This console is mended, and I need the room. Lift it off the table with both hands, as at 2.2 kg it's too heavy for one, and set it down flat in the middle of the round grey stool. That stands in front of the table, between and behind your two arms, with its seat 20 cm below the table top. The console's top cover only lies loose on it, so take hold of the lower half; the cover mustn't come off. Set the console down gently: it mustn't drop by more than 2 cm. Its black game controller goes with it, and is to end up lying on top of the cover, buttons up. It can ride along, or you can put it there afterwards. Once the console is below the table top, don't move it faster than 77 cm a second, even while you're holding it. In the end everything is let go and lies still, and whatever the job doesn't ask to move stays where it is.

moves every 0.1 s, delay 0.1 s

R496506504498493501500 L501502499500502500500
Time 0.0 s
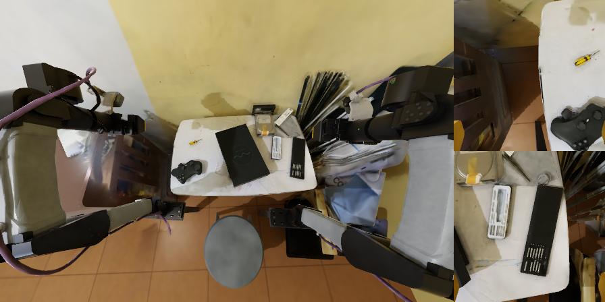C566 R583596309502589545600500494093 L406594318500588548600500498093

R492512507497487501500 L503504497500503500500
R484522513495473501500 L507511493499508500500
R477529518495462502500 L512514490500513501500
R471535522496453503500 L518518484501520501500
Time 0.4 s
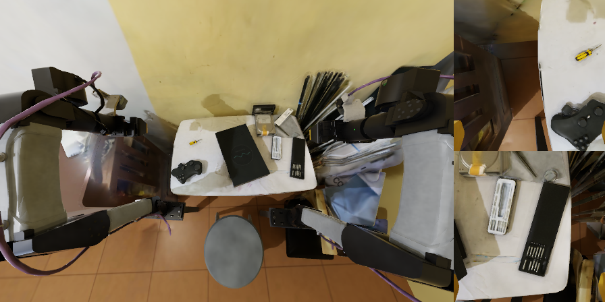C566 R581600310497591541600500506093 L406598316501590545600501497093

R467538524498447505500 L524519480502525501500
R463540522501445508500 L529523478502530500500
R462540520503444510500 L531526478502533500500
R460540517506445513500 L531528479502534500500
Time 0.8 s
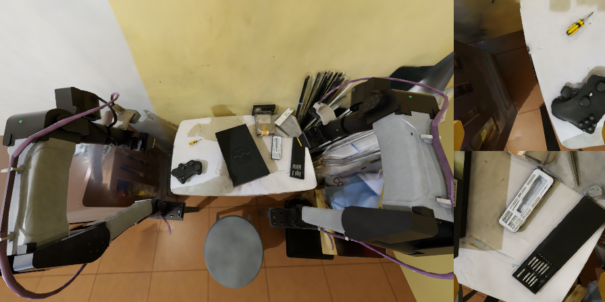C566 R573616317474593526583508555093 L412609308509592539596502473093

R459540515509445515500 L532528479502535500500
R458542512512447518500 L532529478503535499500
R457543509514448521500 L533530477502535499500
R456546507517451523500 L533532477502535498500
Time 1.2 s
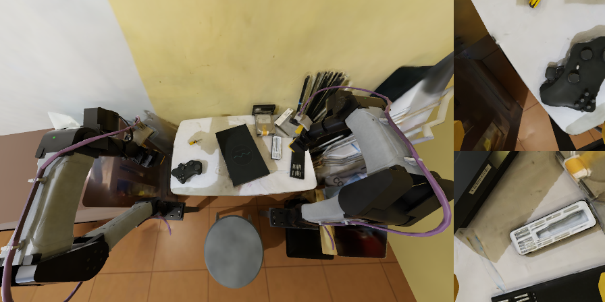C566 R565629321455588514550512586093 L419619301518593531585501448093

R455549504518453525500 L533533479502535498500
R456550499518460525500 L530533483501533498500
R459549496517467525500 L528531487501532498500
R465543492513476521500 L526529492502524497500
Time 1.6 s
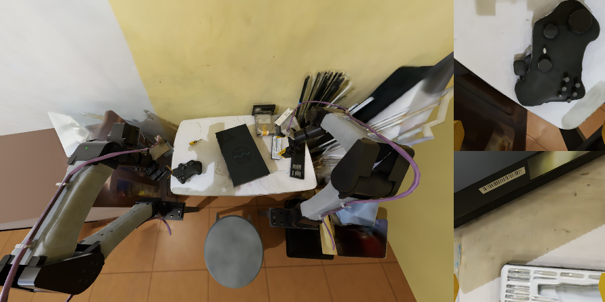C566 R553650321434575498503506600093 L428634293525595519561500421093

R470538491509483518500 L524528495503516496500
R475529490505490514500 L521525498503509496500
R479524489501494511500 L518520502503505495500
R484515489498497509500 L514511504504502495500
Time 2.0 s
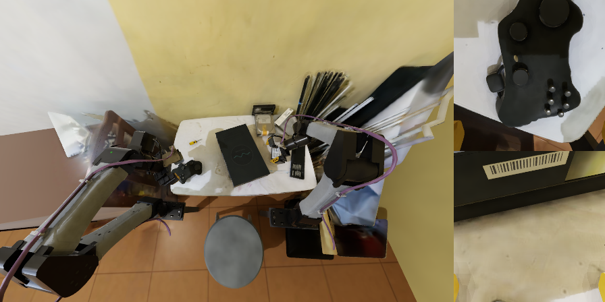C566 R548662319427569494490499599093 L432643290527595515550499414093

R486508489496498507500 L511506504503501496500
R489502490495499507500 L508502502502501496500
R489499490495499507500 L507500500501501496500
R490498490495499507500 L505499498500500497500
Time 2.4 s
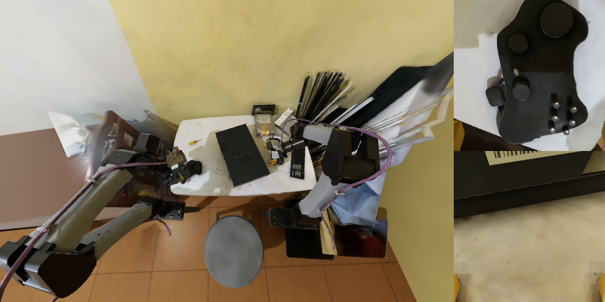C566 R546665318427568493488497599093 L434646292529594518549502413093

R490498490495500506500 L505499497499500497500
R490498490494500506500 L505499496499501497500
R491497490494500506500 L504499496499501497500
R491496491494500506500 L504499496499501497500
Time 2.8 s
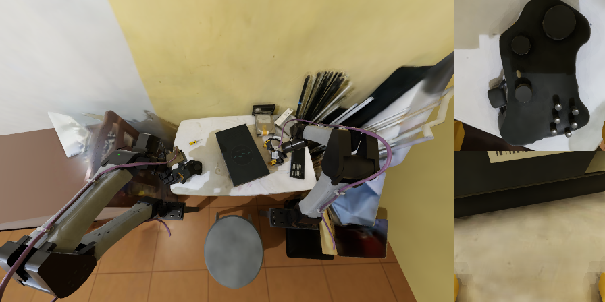C566 R546666318427567493488497599093 L434646293529594519550502413093

R491496491494500506500 L504499496499501497500
R491496491494500506500 L505499496499501497500
R491496491494500506500 L505499496499501497500
R491496491494500506500 L504499496499501497500
R492497491494500505500 L504499496499501497500
R494498491494500504500 L504499496499501497500
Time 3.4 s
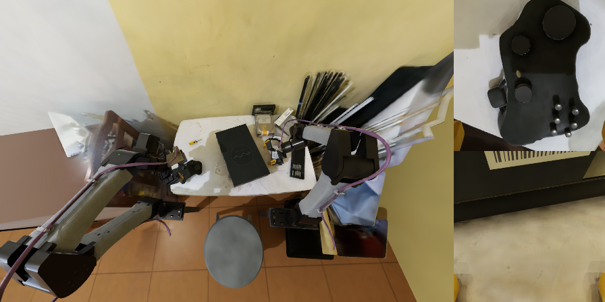C566 R545665317425565493488497599093 L434646293529594519550502413093

R496498492496500503500 L505499496499501497500
R497498493496500502500 L505499496499501497500
R498498493496499501500 L504499496
R498498494497499501500 L503500496
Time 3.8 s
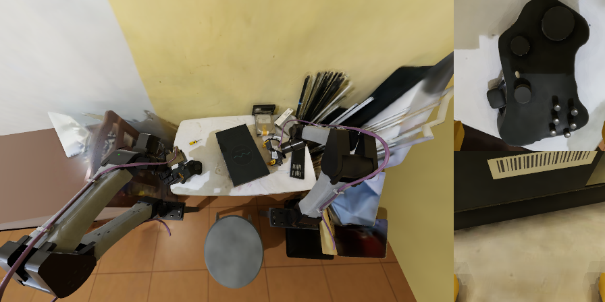C566 R544665317424564492488498599093 L435646292529594518550502413093

R499499494497499501500 L503500496
R499499495497500501500 L503499497
R499499495497500501500 L504498497
R499499495497500501500 L503498498
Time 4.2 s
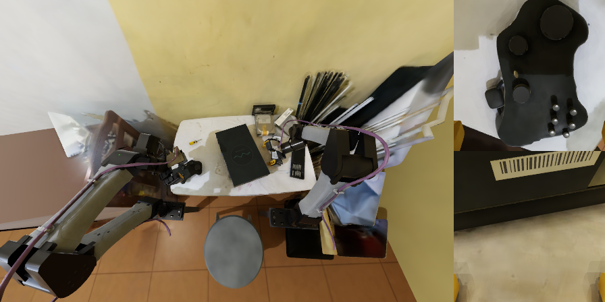C566 R544665317423564492488498599093 L435646292529594518550501413093

R499499495497500501500 L503498498
R499499495497500501500 L503498498
R499499495497500501500 L504498498
R499499495497500501500 L504498498
R499499496 L503498498
R500500497 L502498498
L502498498
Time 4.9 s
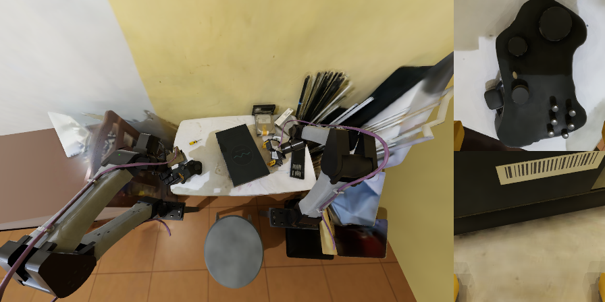C566 R544665316423563491488500599093 L435646292530594518550501413093

L502498498
L502499498
L502499498
L502499498
L502499498
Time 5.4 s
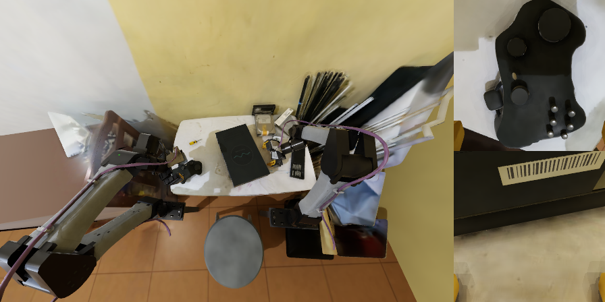C566 R544665316423563490488500599093 L435646292530594518550500413093

R498499500 L503503499
R497498501500501499500 L504506500
R494497501501501499500 L508515502
R491495502502502499500 L511522505
R488494504504502499500 L513529508
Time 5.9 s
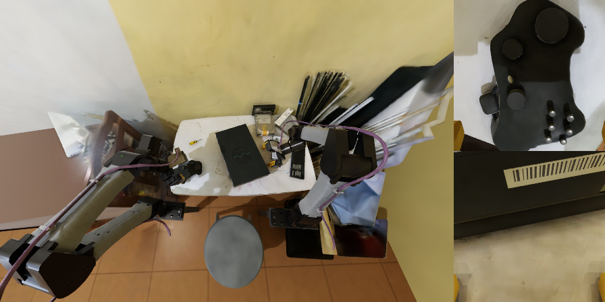C566 R542666314423562488487504599093 L437649291531594517548500412093

R486491508506503499500 L513532511
R481490505506503500500 L512530514502497500500
R476488503505504501500 L511527515503497500500
R469484497502507505500 L508522516504497500500
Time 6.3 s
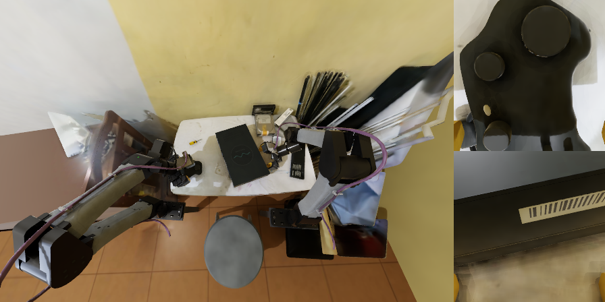C566 R537665311422561487488505599093 L441660292532594514548497412093

R463480493500509508500 L506519515504497501500
R460480493501509508500 L503514512503498501500
R461480496502509507500 L502510510503498502500
R467482504505510506500 L499506507502498502500
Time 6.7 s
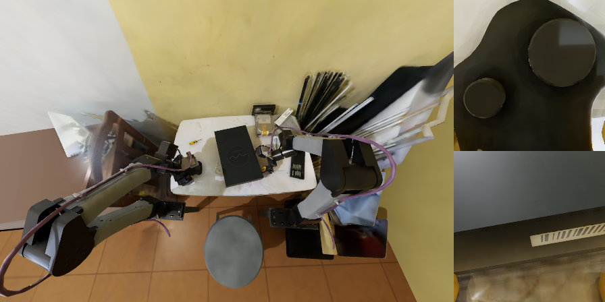C566 R529665305421560490494509599093 L443664294533593516549498413093

R470483510508510504500 L498505505502499502500
R470482513510510503500 L497505503501499503500
R469481516512510503500 L496505502500499503500
R469480518514510503500 L496505502500499503500
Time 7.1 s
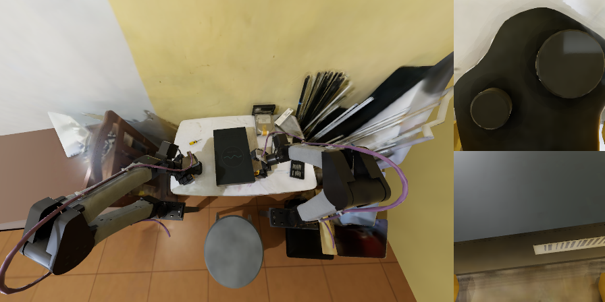C566 R521664301421561495501510600093 L444664295534592518549499413093

R469480520514511503500 L496505501500499503500
R471479523515510503500 L496504501500499503500
R472478524515509503500 L496504501500499503500
R476477526516508504500 L496504501500499503500
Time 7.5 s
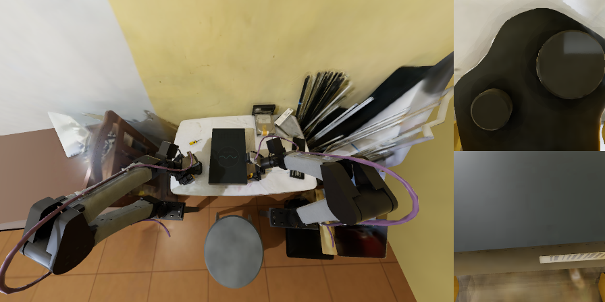C566 R515665299422562500507509599093 L444664295534592518549499413093

R478476526516507504500 L496504501500499503500
R482476526516506504500 L496504501500499503500
R484476525517504504500 L496504501500499503500
R487476525517504505500 L497504501500499503500
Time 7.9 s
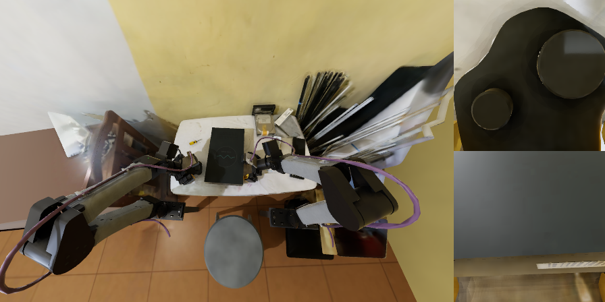C566 R512665298422563502510509599093 L443665295533593518549499413093

R488476525517503505500 L497503501
R488476525516503505500 L499502501
R488476525516503505500
R488476525516503505500
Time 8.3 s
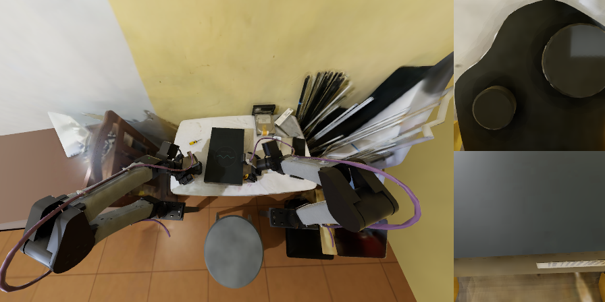C566 R512665298422563502510509599093 L443665296531593518550500413093

R489476525516502505500
R489476525516502505500
R489476525516502504500
R489476525516502504500
R489476525517502505500
R500486512508501502495 L500500500500500500495
R510496499500500500495 L500500500500500500495
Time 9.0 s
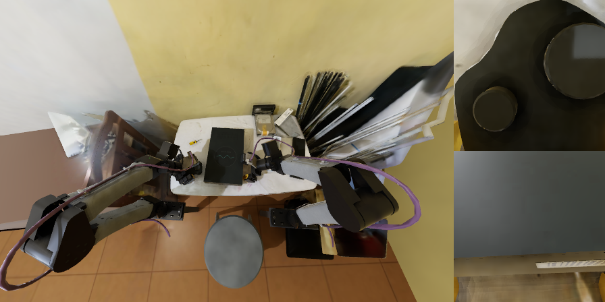C566 R512665298422563502511509599091 L443665296531593518550500413092

R523489498500500500490 L500500499500500500490
R534481498502500500490 L500500500500500500490
R529479500513496499490 L499493500500497500490
R517477502525490499495 L499486500500494500490
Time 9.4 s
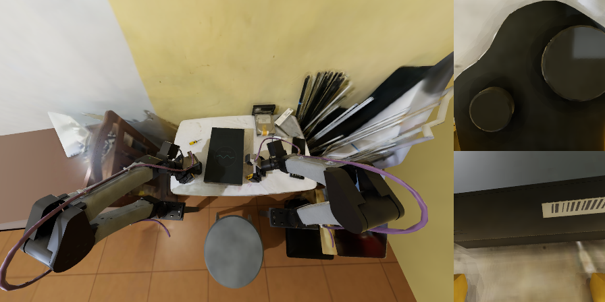C566 R520664296423564501512513599078 L443665296531593518550500414082

R505478504534485499500 L498465500500486500490
R503480505538484499500 L499445501500478500495
R501480508541484498500 L505425505502469499495
R500479512543484498500 L508419505501463499495
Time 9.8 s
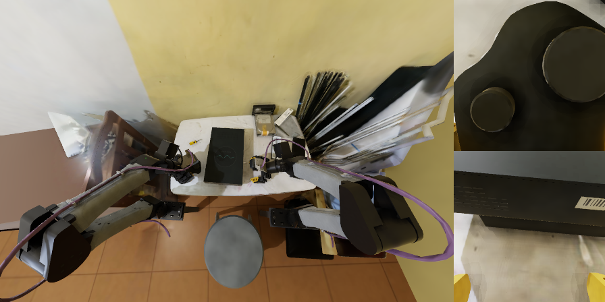C566 R522660293422563504498492600077 L443657296528594522560501420082

R499478515545484497500 L520434502498458499505
R499477517547484497500 L528450500496454500500
R499476518548485497500 L543471503496453501500
R499476519548485497500 L552484509498451501500
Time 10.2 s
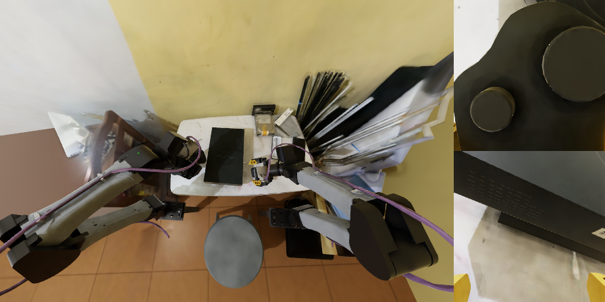C566 R522657290421561509481462591077 L456638297521593530582500443082

R498475519548486497500 L556491515501452501500
R498475519548486497500 L558492518504453500500
R498475518546487498500 L550495519506464499500
R498475519544488498500 L543500517506475498500
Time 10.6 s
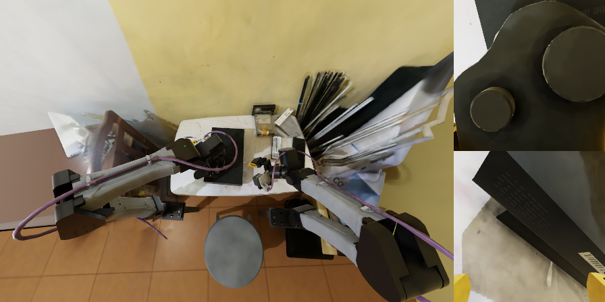C566 R522654289420557517466433566077 L481640300504595532598502480082

R498476519539490499500 L525507513505485499500
R498476519535492499500 L516511512505490499500
R498477518529495500500 L508507511506494499500
R498478517525497501500 L506503511506496498500
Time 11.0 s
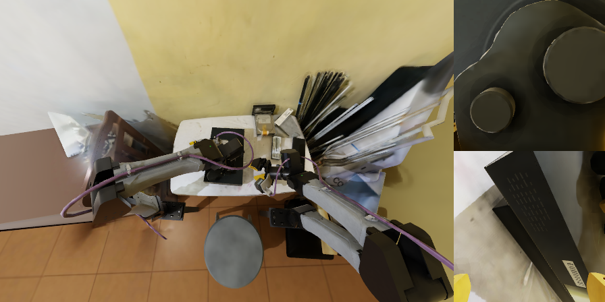C566 R522652290419555520459422547077 L487645301500595532600503491082

R498479517520499501500 L503501509505498499500
R498481517517500502500 L500501507504498500500
R498481517515501502500 L499500507504499501500
R498481517515501502500 L499500507504499501500
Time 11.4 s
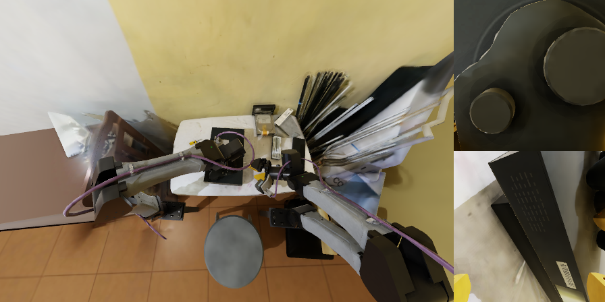C566 R522652290418554521457419540077 L488646301501594533600501493081

R498481516514502502500 L499500507504499501500
R498481516514502502500 L499500507504499501500
R498481516514502502500 L499500507504499501500
R498481516514502502500 L499500506503499501500
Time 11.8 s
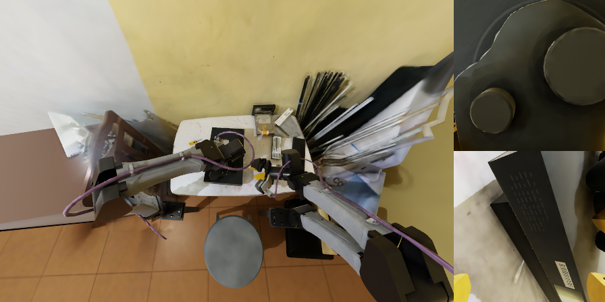C566 R522652290418554521457419539077 L488646302501594534600501493081

R498482516513502502500 L499500504
R498482516513502502500 L498500503
R498482516513502502500 L498500502
R498482516513502502500 L498501502
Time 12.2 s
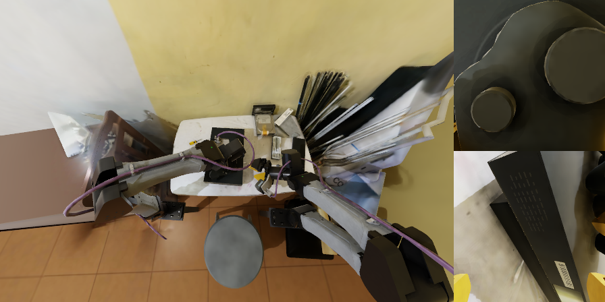C566 R522652290418554521457419539077 L488646302501593536600501493081

R498482516513502502500 L498501502
R499484515512502502500 L498501502
R499488513510502501500 L498501502
R500492510507502501500 L498500502
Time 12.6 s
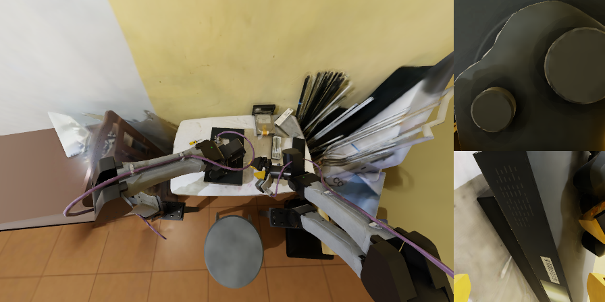C566 R521649292417551525458415534077 L488646302501593536600501493081

R500495508505502500500 L498500502
R501496507504502500500 L498500502
R501497506503502500500 L498500501
R501497506503502500500 L499500501
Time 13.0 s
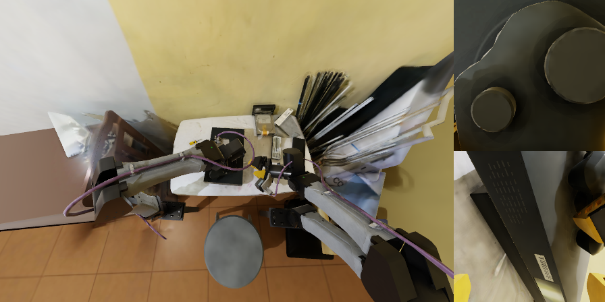C566 R521648292417550526459415532077 L488646302501593536600501493081

R501497506503502500500
R501497506503502500500 L498500501
R501497506503502500500 L498500501
R501497506503502500500
R501498504
R501499503
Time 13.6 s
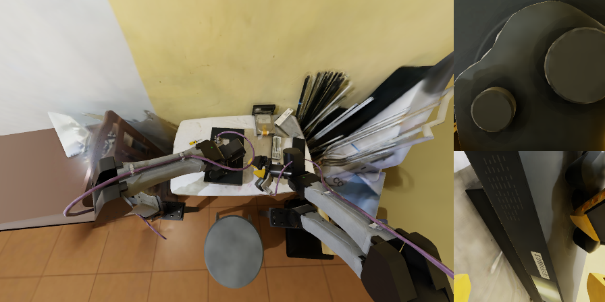C566 R521647293417549528459414530077 L488646302501593536600501493081

hold
hold
hold
L499501500500500501514
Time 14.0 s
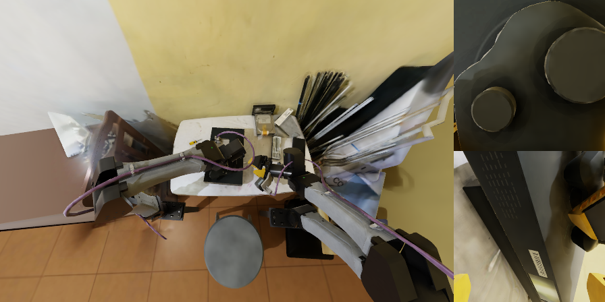C566 R521647294417549528459413529077 L488646302501593536600501493081

L499501500500500501512
L500500499499500500508
L501498497
L502497497
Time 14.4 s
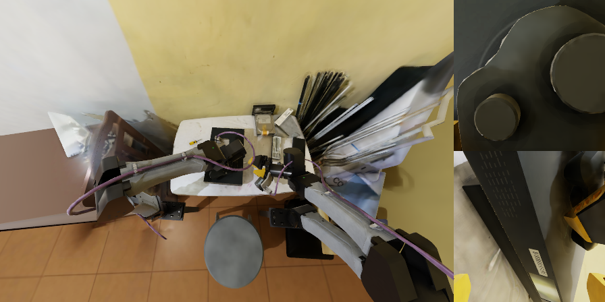C566 R521647294417549529459414530077 L488647303499593538600504494092

L502497496498501498500
L502489495498501498500
L502480493498501498500
L502455488498500497500
L501432484498500497500
L491427488497501491500
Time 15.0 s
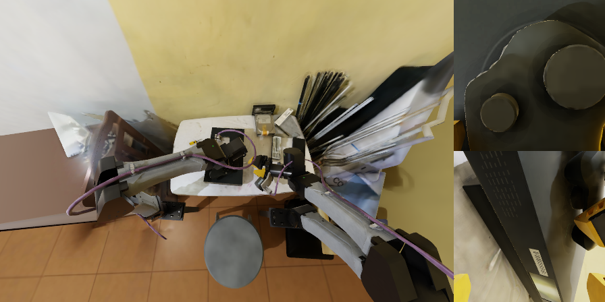C566 R521647294418549529459414530077 L490638304500592539600502494092

L477434493495503486500
L460458506492505477500
L457475518491507468500
R499501500 L461491524491511462500
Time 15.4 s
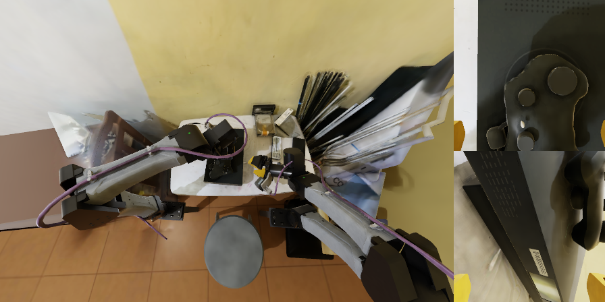C566 R521647294418549529459414530077 L477625309512592538599487500092

R498502500501499499500 L478493528494516455500
R496506500502499499500 L493491529498520450500
R494509500503498498500 L500488529501521447500
R492512500503497498500 L510498525505521452500
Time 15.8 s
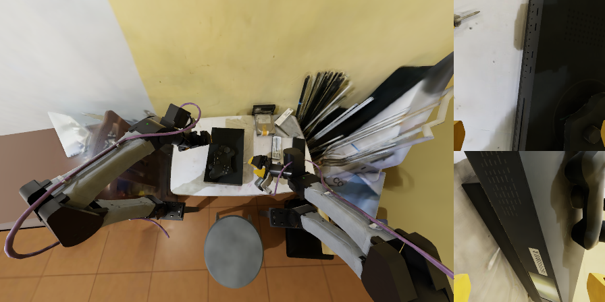C566 R521648294418549529459413528077 L460632321542586529589455507092

R491513501503497498500 L518509522508520459500
R491512502504497498500 L528529514508519470500
R491512502505497498500 L532536508508516478500
R492510503505498499500 L530527506511513483500
